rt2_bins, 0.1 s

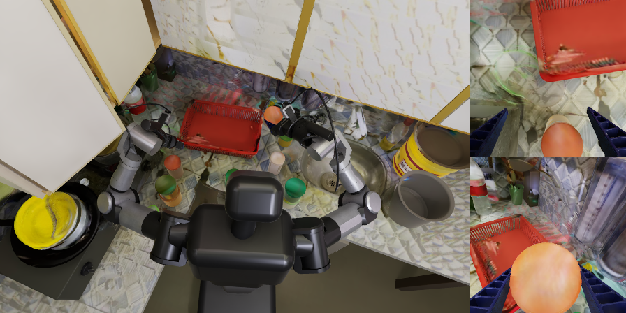R 522 -113 309, 69 63 -34, 70 -69 15, 79. L 437 326 198, 54 -12 -83, -26 -97 -2, 103. Camera -193 20 1269, 47 1 -88, 5 -100 1

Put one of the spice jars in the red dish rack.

0 129 129 129 128 128 128 159 128 128 128 128 128 128 0
